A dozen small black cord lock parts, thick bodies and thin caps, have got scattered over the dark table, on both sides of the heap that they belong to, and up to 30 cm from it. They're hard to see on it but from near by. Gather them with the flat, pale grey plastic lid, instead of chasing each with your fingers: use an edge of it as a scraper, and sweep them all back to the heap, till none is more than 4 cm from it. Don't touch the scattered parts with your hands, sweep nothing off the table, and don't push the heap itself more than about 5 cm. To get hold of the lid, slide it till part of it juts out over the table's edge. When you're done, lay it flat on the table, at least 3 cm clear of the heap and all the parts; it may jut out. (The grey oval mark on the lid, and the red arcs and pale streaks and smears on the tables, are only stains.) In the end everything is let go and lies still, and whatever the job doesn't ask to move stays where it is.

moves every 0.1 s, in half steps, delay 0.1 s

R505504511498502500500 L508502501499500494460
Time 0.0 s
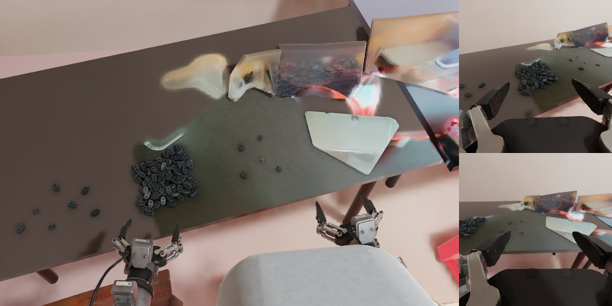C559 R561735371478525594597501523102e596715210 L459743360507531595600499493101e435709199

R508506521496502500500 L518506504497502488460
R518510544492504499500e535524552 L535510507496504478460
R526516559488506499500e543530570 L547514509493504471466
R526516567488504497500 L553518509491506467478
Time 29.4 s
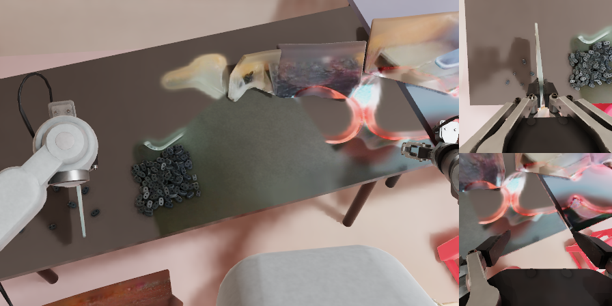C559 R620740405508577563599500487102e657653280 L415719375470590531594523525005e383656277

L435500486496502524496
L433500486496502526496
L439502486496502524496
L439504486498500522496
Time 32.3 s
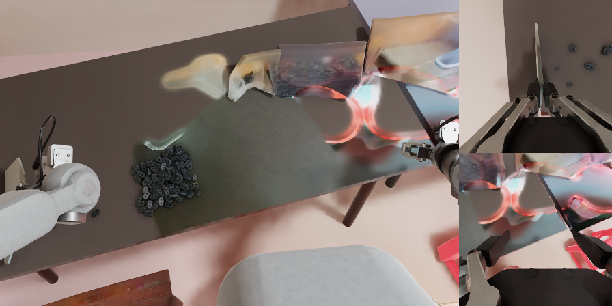C559 R620740405508577563599500487102e657653280 L385737367438575525579558520005e386635283

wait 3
L506502501
L510502501
L531502507e519478536
L551502511e527470551
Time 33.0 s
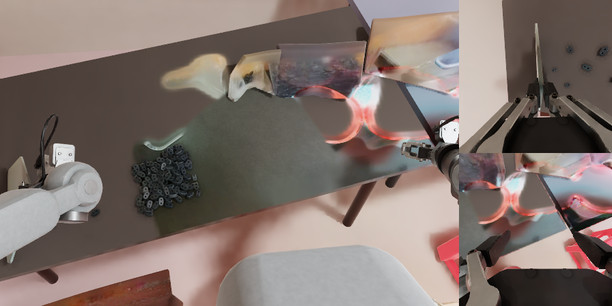C559 R620740405508577563599500487102e657653280 L388737368439575525579557521006e387634286

L565498514498502498496
L567498513498502496496
L569498515501502494496
L569500515e537474552
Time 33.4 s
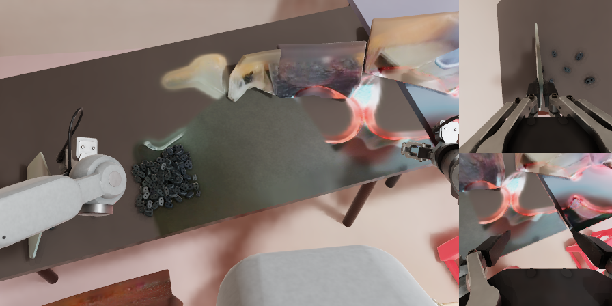C559 R620740405508577563599500487102e657653280 L401737371441577526581555520005e393630296

L571500513500500496496e543470554
L569498515500502496496
L567498514501500494496
L571498515
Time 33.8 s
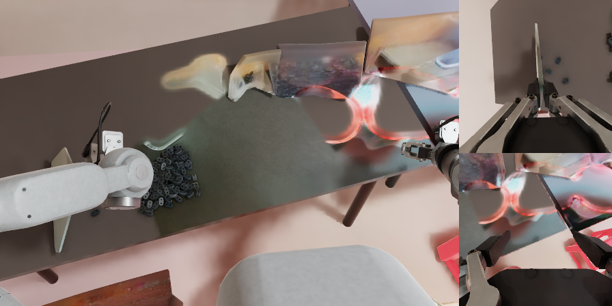C559 R620740405508577563599500487102e657653280 L414736374443578526582553521005e400626304

L569500517500500496496e546480547
L569500517500502496496e548478545
L569498517501502494496
L569498517
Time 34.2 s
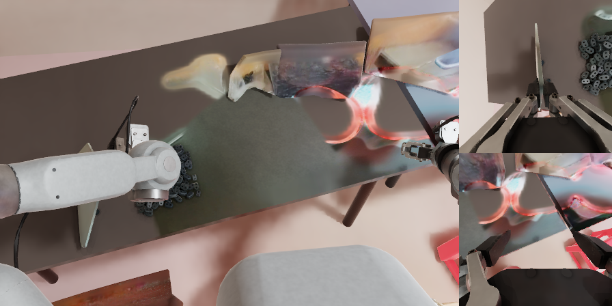C559 R620740405508577563599500487102e657653280 L429735377446580527584549521005e409623313

L569500517501500494496
L569500517
L569500517500500496496e545496534
L571500517501502494496
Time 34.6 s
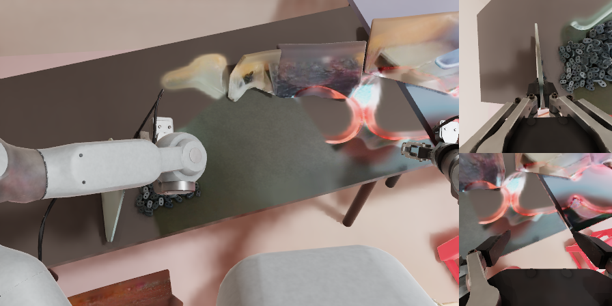C559 R620740405508577563599500487102e657653280 L443734381449581527586547522005e416623320

L559500516
L551500513
L537498510500500498496
L527494507
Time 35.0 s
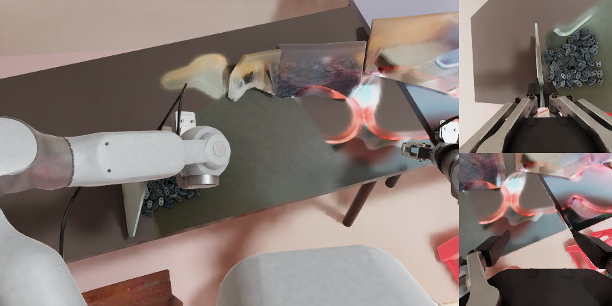C559 R620740405508577563599500487102e657653280 L454734383451583528587544521005e422622324

L504472502
L486450499
L480428502
L485422505
